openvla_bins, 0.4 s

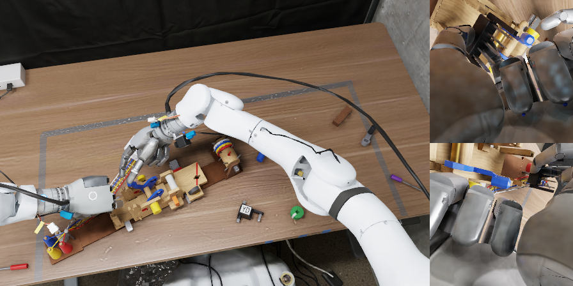R -215 90 1037, -25 97 -4, 40 6 -91, 77, tips -73 -118 233, -71 -211 234, -30 -145 134, -9 -147 131, 10 -153 122. L -279 164 1053, -6 12 99, 90 -43 10, 12, tips -57 157 220, -57 179 222, -30 153 127, -9 155 123, 10 161 115. Camera 1131, 0 -47 -88

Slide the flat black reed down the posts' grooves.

128 128 128 128 128 128 216 128 128 128 128 128 128 128 128 128 128 128 128 128 128 128 130 132 134 125 131 127 0 128 128 128 128 128 128 128 128 128 128 128 128 128 128 128
